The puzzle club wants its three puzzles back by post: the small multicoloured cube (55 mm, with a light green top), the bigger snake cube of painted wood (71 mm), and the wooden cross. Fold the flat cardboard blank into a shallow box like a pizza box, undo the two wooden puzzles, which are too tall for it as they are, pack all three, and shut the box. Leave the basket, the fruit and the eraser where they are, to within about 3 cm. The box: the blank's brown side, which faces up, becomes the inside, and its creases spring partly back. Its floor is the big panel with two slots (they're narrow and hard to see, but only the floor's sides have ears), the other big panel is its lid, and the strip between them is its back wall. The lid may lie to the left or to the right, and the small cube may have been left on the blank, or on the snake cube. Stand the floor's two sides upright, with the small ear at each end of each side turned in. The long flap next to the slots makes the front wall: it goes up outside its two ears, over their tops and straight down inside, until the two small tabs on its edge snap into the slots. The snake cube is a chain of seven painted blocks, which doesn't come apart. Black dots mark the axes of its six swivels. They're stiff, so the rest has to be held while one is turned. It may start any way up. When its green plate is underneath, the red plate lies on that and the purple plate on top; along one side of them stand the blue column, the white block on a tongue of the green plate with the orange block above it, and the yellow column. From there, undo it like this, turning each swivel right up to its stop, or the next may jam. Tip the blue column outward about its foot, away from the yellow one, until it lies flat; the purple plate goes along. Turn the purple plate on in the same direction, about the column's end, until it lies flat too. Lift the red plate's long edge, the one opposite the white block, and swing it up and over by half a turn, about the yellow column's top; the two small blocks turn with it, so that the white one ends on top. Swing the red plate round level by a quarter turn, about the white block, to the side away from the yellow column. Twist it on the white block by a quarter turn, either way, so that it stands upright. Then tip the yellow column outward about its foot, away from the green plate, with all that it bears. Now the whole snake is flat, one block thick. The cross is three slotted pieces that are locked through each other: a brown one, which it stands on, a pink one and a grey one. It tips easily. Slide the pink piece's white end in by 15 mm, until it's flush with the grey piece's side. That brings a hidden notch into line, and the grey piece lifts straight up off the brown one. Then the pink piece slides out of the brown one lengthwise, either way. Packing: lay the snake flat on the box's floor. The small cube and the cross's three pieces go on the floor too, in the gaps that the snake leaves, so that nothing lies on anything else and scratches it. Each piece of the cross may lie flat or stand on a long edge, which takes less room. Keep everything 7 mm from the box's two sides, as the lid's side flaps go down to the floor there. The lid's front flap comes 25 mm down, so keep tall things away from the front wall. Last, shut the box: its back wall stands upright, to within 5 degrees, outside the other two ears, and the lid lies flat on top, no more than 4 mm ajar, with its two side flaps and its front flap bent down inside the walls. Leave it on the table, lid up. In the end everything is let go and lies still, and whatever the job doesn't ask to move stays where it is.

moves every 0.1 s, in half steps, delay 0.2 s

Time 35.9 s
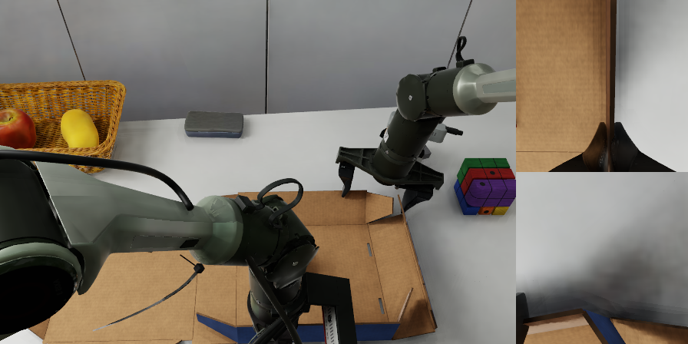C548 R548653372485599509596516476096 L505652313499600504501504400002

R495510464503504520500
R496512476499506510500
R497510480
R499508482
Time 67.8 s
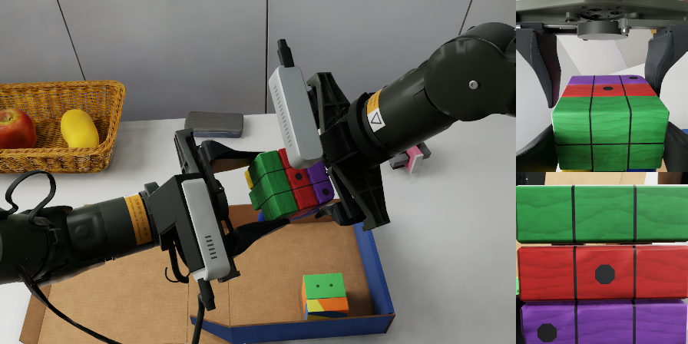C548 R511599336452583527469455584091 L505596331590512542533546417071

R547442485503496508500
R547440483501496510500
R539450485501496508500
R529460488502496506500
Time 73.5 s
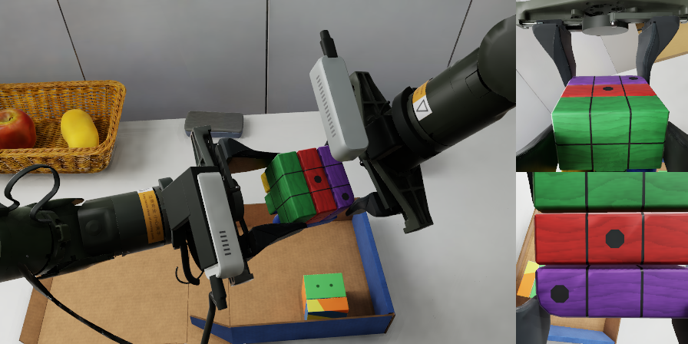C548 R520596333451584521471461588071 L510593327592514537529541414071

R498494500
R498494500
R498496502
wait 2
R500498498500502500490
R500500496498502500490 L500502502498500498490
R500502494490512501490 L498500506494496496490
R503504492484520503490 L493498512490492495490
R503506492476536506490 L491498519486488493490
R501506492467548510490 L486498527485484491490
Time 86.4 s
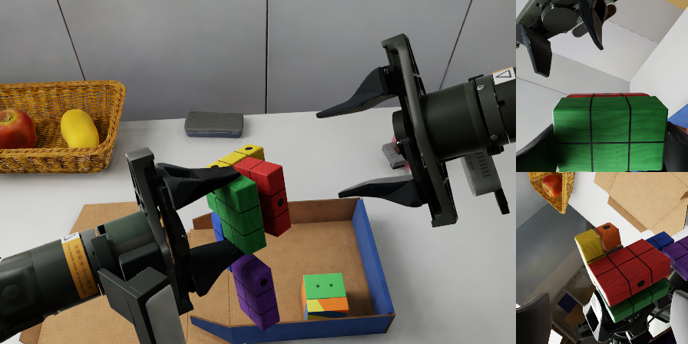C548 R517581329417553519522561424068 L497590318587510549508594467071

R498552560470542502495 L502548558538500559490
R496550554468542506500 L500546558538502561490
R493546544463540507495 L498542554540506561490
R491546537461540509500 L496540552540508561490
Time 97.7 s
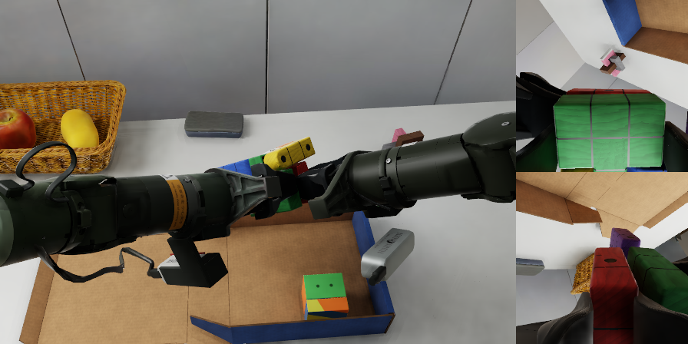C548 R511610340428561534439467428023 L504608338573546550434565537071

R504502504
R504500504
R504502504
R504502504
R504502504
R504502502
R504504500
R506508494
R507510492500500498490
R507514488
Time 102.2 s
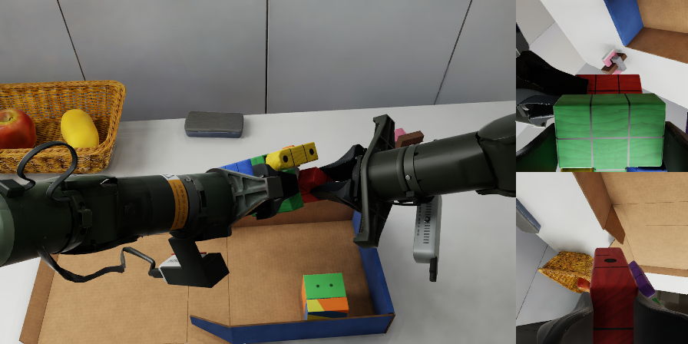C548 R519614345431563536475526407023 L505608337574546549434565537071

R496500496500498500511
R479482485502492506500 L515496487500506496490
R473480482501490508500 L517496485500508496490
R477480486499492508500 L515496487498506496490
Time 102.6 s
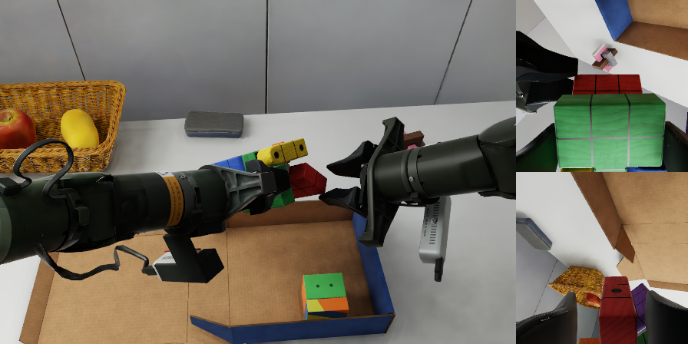C548 R523617347436567539471527408039 L502609340571548552431564535071

R476482492502494506500 L513498487498506496490
R478486500 L509498491
R477490508 L504500494
R479494513502502500500
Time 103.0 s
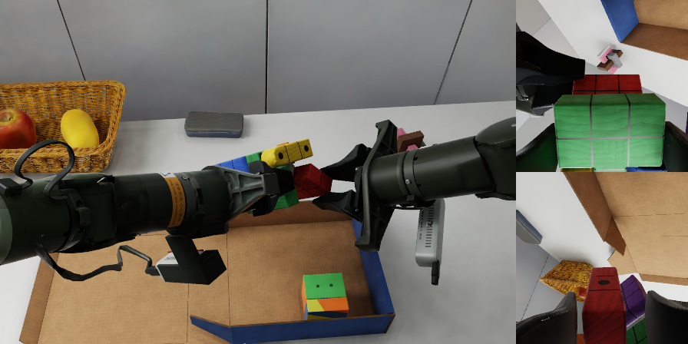C548 R520616345433565536474525407039 L504608338573546550434565537071

R487498513
R495502512
R501502510
R501504510
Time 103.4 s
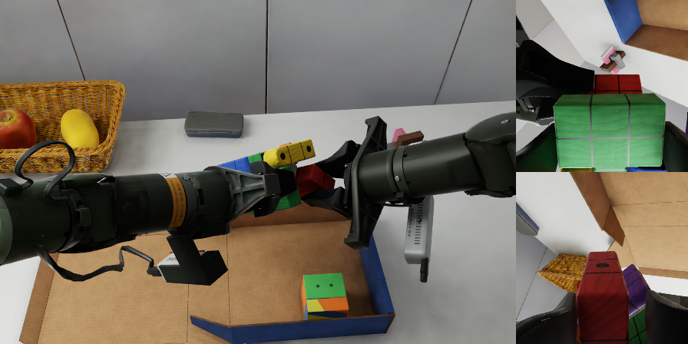C548 R517615345432564536474525407039 L504608338573546550434565537071

R501504510
R501502510
R501502508
R500502504
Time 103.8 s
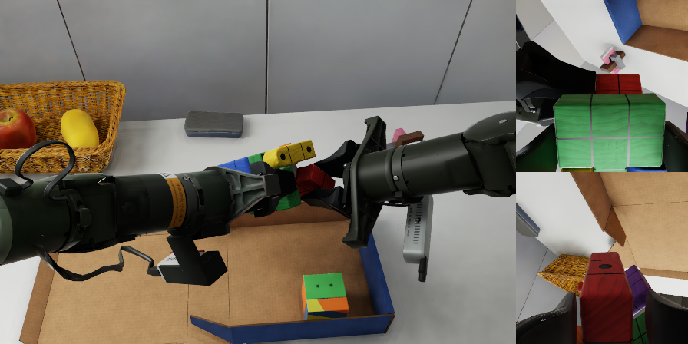C548 R517615346433565537474525407039 L504608338573546550434565537071

hold
hold
hold
hold
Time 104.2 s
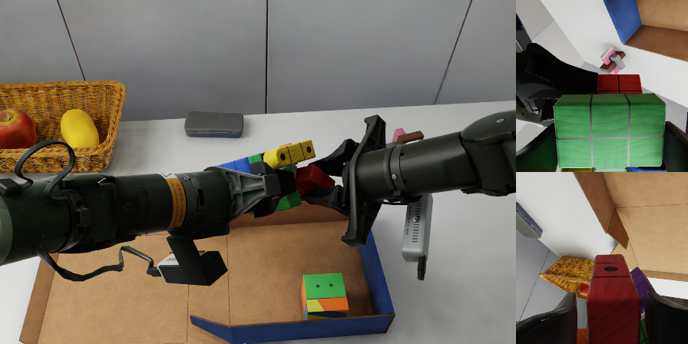C548 R517615346434565537473526407039 L504608338573546550434565537071

R498494500502500500495
R494488500504498502495
R496488500504498502493
R498490500504500502495
R498492498
R498492500
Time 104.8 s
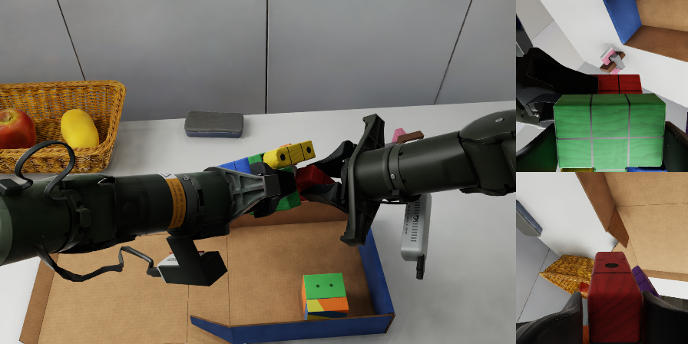C548 R516615346433565537474527407032 L504608338573546550434565537071

R500494498
R502494498
R502494498502500502478
R502496498500500500478
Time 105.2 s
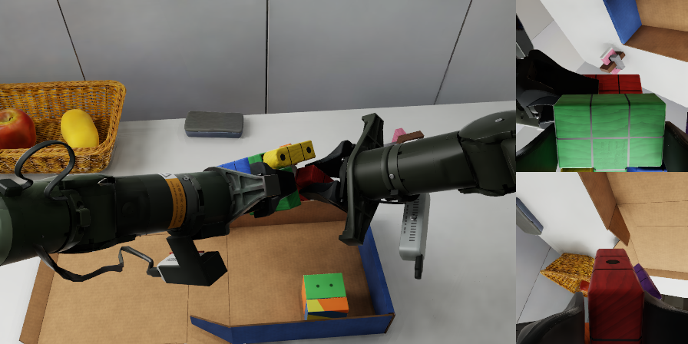C548 R516614347433564538474527407030 L504608338573546550434565537071

R502498498500500500486
R502500498500500500487
R500500498500500500487
hold
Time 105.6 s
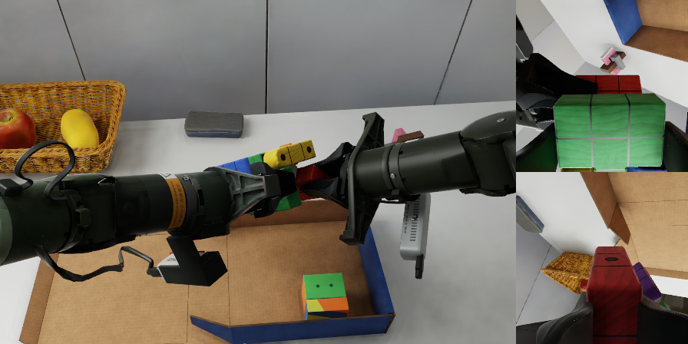C548 R516614346433564538474528408023 L504608338574546550434565537071

hold
R502496504508492495490 L498498502
R505494508519484489490 L496494502
R509488513535470480490 L496490500502500498490
R509484519548458471490 L496486498
R509480521554452468490 L496486496502500496490
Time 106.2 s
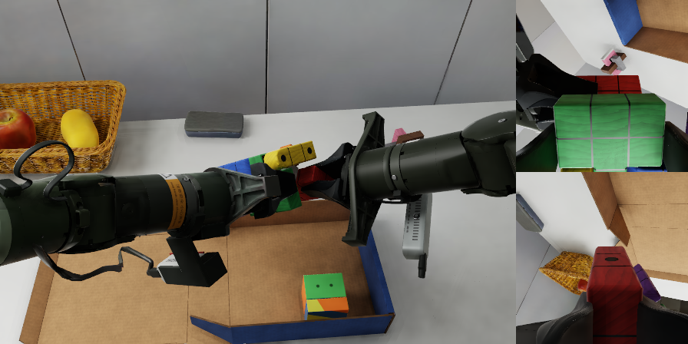C548 R517614347433564538480535408023 L504608337574546549434565537071

R509480519555448466490 L496488494
R507480517555448466490 L499490492500502496490
R507480517553448464490 L499492490
R505480514553448464490 L499494490500502496490
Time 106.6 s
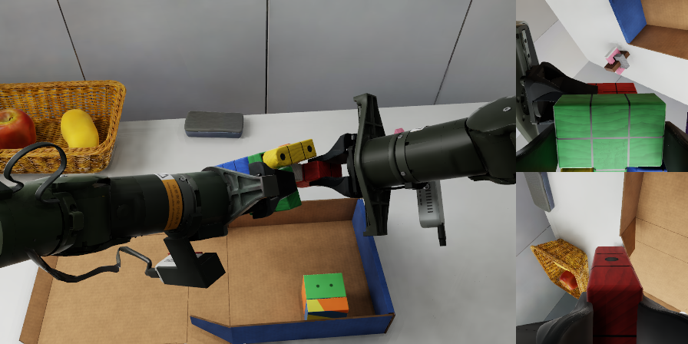C548 R519611350435564540507558419023 L504606336575545549435566538071

R503478514553448466490 L501494490
R501478514553446466490 L503494490498502496490
R499476514553446466490 L500494494
R497476512553446464490 L502496494498502496490
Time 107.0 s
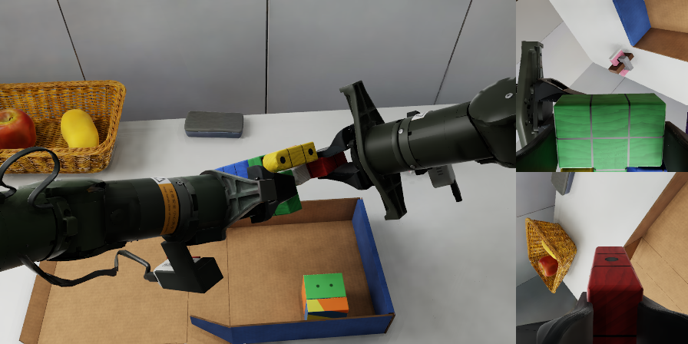C548 R520608353436565541541574447023 L504605334576544548437567539071

R495476510551446463490 L503496492
R495474508551446463490 L504496494496502498490
R493474508551446463490 L504496494
R492474503551446463490 L504496494496502498490
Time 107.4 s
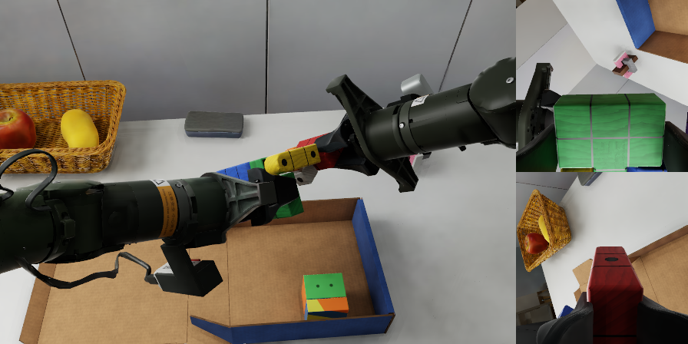C548 R520604355437566541565574481023 L505605333578543546439568540071

R490472503551446463490 L506496498
R488474499551444463490 L508494499496500498490
R486474499549444463490 L508496499
R486476495547444463490 L508496499494498496490
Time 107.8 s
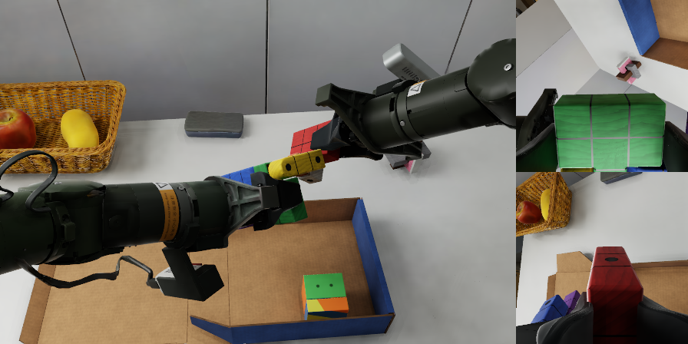C548 R518601355438567540578560519023 L506605331579543544440569540071

R486478493547444463490 L510494501494498496490
R489482491538452469490 L508496501494498496490
R491486491532458474490 L508496503494498496490
R494492496521472483490 L506496504494498496490
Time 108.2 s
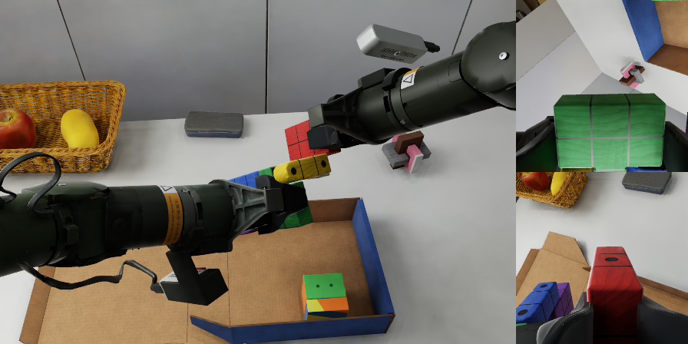C548 R516598354439569538577540550023 L507605329580543542441571539071

R496496496515482489490 L506496506
R498500496509488491490 L503496508496496498490
R498500498507490492490 L503494510496496498490
R498500498507490492490 L503494510496496498490
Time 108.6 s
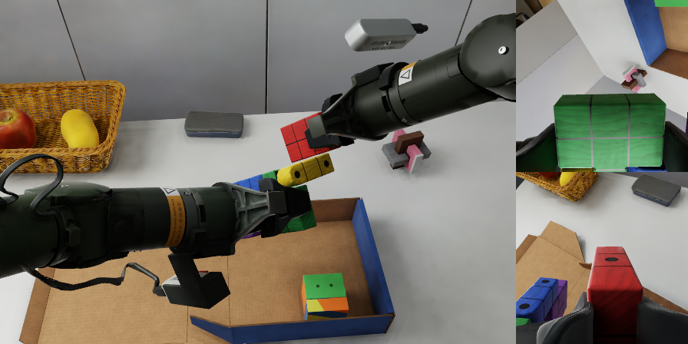C548 R516596354439570538573531561023 L508605328580544540442571539071

R498502498507490492490 L501494512496496498490
R498502498504492494490 L501496510498496496490
R498504496502494496490 L499496508498494496490
R498506496 L497496508498494498490
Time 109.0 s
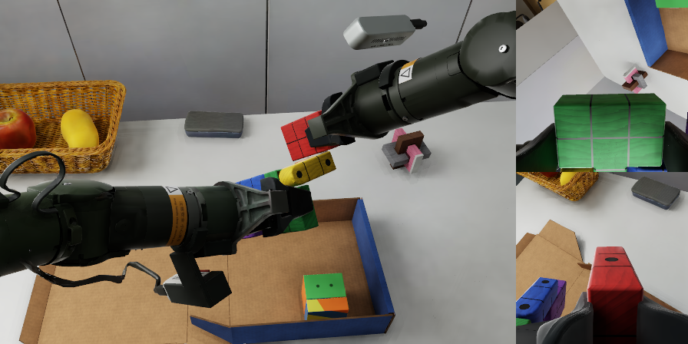C548 R516596354439570538572528563023 L508605328581544540442571539071

R498508494 L498496506496496498490
R498506494 L498496506496496498490
R498506494 L498496506
R498506496 L496498506
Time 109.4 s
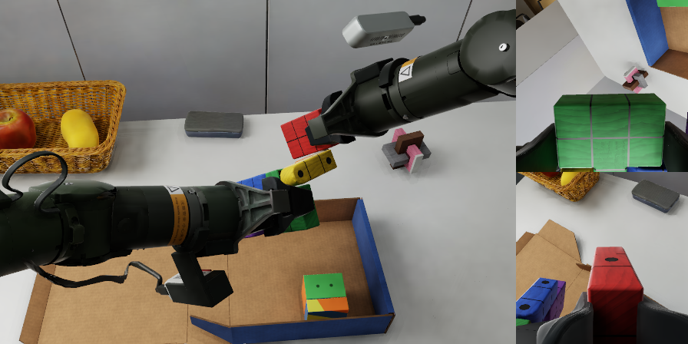C548 R516595354439570539572527564023 L509605329581544540442571539071

R498506496 L496498506
R498504496 L496498506
R498504498 L496498506
R498504496 L496500506
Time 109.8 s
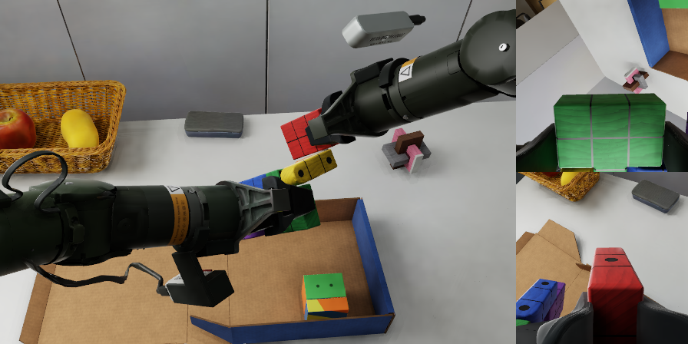C548 R516595354439570539572526565023 L509605328581543540442572538071

R498504496 L496500506
R498504498 L496500506
R498504496 L496500506
R500504496 L498500506
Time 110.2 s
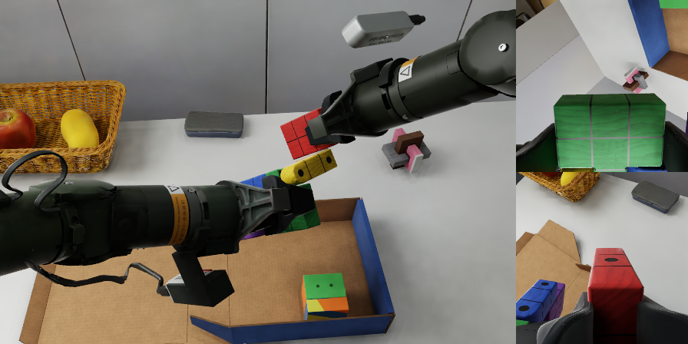C548 R516595354439569539572526565023 L509605328581543540442572538071

R500504496 L498500504
R500504496
R500504496
R500508496494502498490 L498504500506502504490
R502512494490504497490 L498510498513506511490
R505522492484506497490 L496518496523514520490
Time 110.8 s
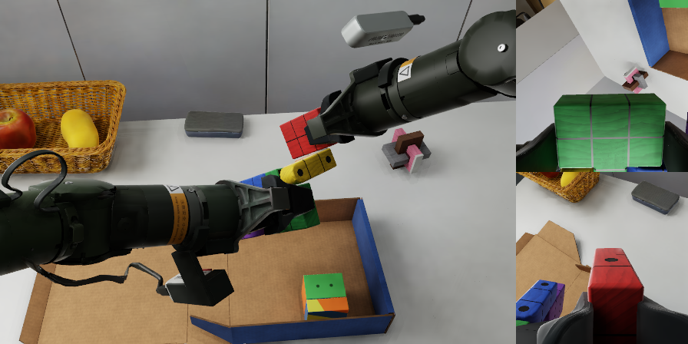C548 R516595354439569539572526565023 L509605329581543540442572538071

R505530488478508494490 L495528492532520530490
R507540482472508492490 L495536486540526537490
R510544477471506490490 L495542482541532541490
R510546473469506490490 L498542476541536541490
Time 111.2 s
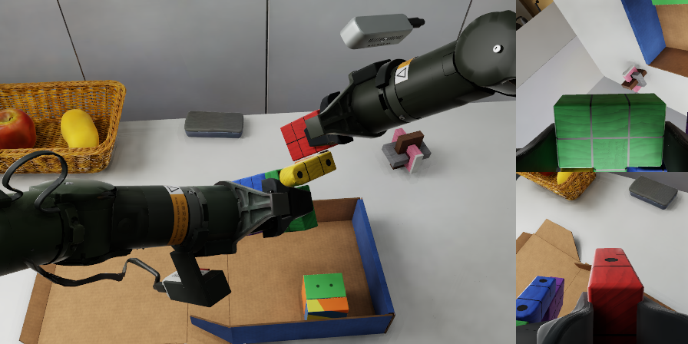C548 R516597354442572537574528561023 L508607329579546540439565545071

R510546469469506488490 L498540474541536539490
R510546465467506488490 L498538470540538537490
R511544463467508488490 L500536468540540537490
R513544457465508490490 L501534464540542535490
